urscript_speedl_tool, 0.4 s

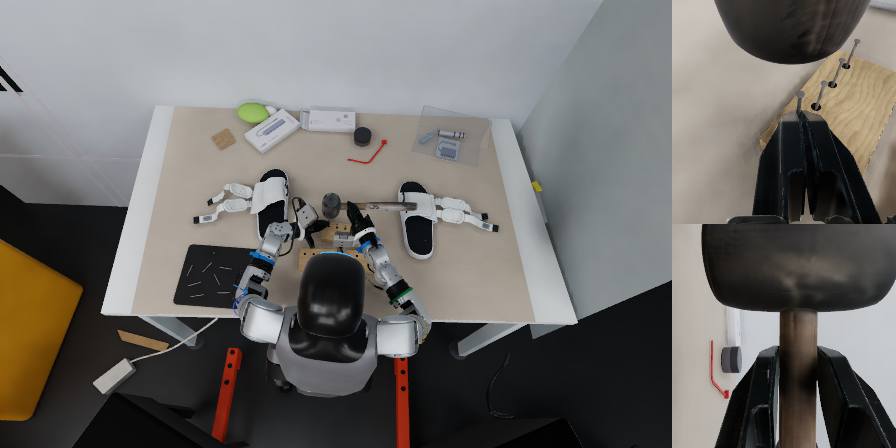R 56 909 554, -44 -7 89, 3 -100 -7, 20. L -12 991 542, 83 38 42, 45 -1 -89, 1. Camera 1037, 2 88 48, 100 -2 0

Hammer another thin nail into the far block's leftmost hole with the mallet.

speedl(in_tool([0.001, 0.002, 0.001, -0.01, 0.00, -0.01]), a=5) # right
rq_move(255) # right
speedl(in_tool([0.000, -0.001, 0.000, 0.00, 0.00, 0.00]), a=5) # left
rq_move(255) # left
